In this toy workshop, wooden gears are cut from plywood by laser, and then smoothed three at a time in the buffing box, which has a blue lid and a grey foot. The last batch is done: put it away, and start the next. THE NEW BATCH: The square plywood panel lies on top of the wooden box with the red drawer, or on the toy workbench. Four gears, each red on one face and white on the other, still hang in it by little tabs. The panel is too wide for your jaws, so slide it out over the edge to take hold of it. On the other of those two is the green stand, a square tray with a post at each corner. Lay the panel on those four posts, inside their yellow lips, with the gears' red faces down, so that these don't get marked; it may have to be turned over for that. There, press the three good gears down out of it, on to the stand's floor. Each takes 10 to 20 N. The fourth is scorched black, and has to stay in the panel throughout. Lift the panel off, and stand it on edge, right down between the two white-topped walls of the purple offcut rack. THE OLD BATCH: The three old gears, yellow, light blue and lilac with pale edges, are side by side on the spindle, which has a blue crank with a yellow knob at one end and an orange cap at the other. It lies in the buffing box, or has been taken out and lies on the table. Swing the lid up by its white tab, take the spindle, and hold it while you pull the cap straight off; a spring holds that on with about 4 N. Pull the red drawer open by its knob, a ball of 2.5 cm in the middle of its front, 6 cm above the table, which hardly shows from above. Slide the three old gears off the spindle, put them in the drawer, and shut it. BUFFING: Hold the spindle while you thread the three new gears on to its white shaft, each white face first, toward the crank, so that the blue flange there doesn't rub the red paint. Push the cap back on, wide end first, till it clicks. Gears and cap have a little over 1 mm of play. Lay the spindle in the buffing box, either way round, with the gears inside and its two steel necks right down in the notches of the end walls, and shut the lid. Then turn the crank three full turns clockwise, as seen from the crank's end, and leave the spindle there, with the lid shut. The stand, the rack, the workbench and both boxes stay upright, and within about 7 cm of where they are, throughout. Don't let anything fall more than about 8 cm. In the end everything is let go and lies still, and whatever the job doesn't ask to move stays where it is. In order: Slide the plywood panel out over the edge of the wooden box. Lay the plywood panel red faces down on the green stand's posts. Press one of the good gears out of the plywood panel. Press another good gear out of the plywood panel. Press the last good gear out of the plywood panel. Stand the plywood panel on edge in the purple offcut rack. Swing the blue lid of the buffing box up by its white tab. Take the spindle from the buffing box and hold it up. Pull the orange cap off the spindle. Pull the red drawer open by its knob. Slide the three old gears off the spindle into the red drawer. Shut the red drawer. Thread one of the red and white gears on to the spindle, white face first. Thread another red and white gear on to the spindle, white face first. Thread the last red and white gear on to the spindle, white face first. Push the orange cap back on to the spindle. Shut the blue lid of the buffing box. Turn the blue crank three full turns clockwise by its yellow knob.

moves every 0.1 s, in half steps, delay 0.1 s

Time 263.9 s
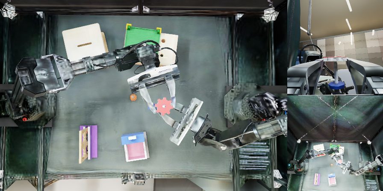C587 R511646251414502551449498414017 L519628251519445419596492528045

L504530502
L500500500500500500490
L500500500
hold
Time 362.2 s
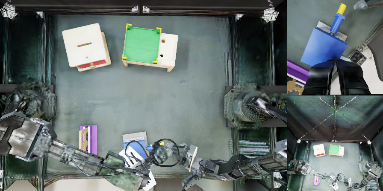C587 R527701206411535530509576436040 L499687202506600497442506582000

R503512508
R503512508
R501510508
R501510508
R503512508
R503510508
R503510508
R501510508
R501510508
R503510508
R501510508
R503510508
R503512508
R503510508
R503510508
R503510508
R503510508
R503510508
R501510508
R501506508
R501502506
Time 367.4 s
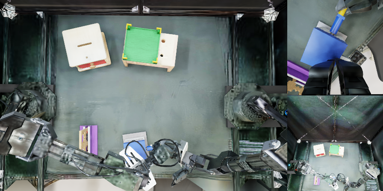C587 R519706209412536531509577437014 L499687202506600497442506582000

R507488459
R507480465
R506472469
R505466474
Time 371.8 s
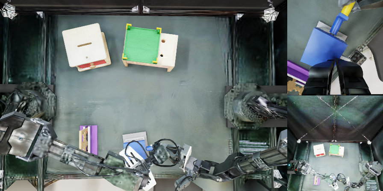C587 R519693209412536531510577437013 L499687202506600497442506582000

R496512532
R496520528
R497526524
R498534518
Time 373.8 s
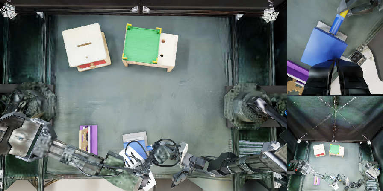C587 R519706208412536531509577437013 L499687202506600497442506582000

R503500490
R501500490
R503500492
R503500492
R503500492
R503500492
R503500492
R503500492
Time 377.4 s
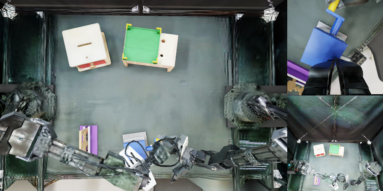C587 R518701215412536531509577437013 L499687202506600497442506582000

R505528478
R504520470
R501510480
R500502482
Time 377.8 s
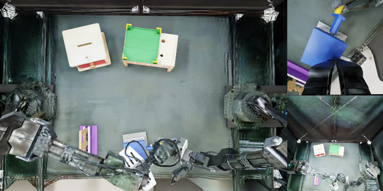C587 R519706212412536530510578438013 L499687202506600497442506582000

R500500484
R500500482
R501498490
R501496490
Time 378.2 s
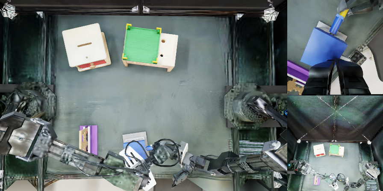C587 R520706208412536530510577437013 L499687202506600497442506582000

R499496490
R500494488
R500492488
R501494492
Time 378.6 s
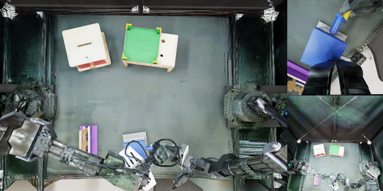C587 R520706206412536531509577437013 L499687202506600497442506582000

R501496494
R499498496
hold
hold
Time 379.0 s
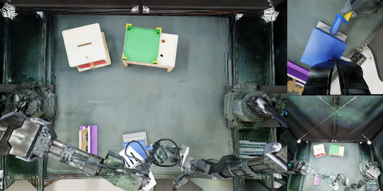C587 R520705206412536531509577437013 L499687202506600497442506582000

R498500498498500502528
R498500498498500502528
R498498498498500502521
R500498502500500500505
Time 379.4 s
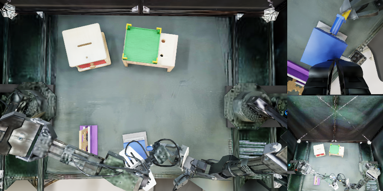C587 R520705205412535530509577437037 L499687202506600497442506582000

hold
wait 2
R517478496 L500478500500500500514
R536458490 L500454500500500500512
R557438483 L502426500500500498525
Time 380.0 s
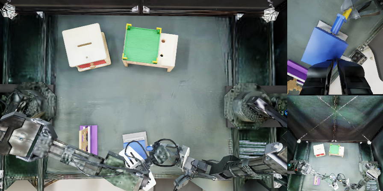C587 R521703204412536530510577437040 L499686202505600498442504582007

R569430483 L504406499499500496516
R566434486 L504404499499500496521
R562442492 L504412501499500496513
R536466499 L502442500499500496507
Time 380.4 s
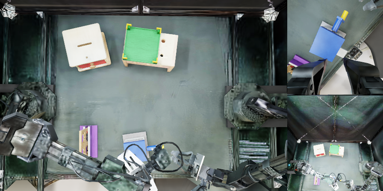C587 R532692200411535529510577437040 L499673202504600499442504582036

R518486504 L502466500
R505498509 L504482499
R501500508 L504486499
R501502508 L504486499
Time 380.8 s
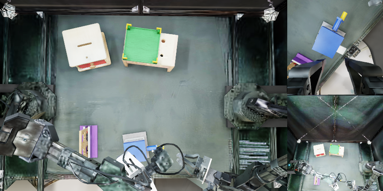C587 R535688199411535530510577437040 L498669202504600499443504582040

R501502508 L504486499
R499500506 L504486499
R499500506 L504486501
R499500506 L504486501
R499500506 L504486501
R499500506 L504486499
R499500506 L504486501
R499502506 L504486501
R499502504 L504484501
R499500504 L504486501
L504488501
R499500504 L502488500
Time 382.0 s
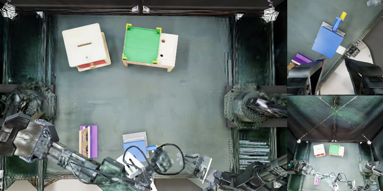C587 R535688199411535530510577437040 L499669202505600498443504582040

L502490502
R499500504 L502492502
L502490502
L502490502
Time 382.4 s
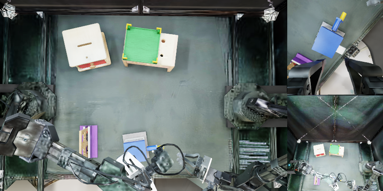C587 R535688199411535530510577437040 L499668202505600498443504582040

L500490500
L500490500
L502490502
L500490500
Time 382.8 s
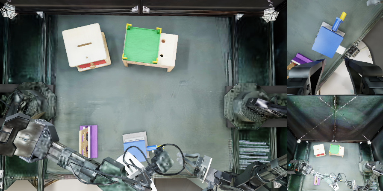C587 R535688200411535530510577437040 L499668202505600498443504582040

L500490500
L502490502
L502490502
L502490502
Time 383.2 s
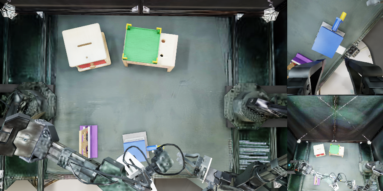C587 R535688200411535530510577437040 L499668202505600498443504582040

L502488500
L502490500
L502492502
L502490500
L502490500
L502490502
done
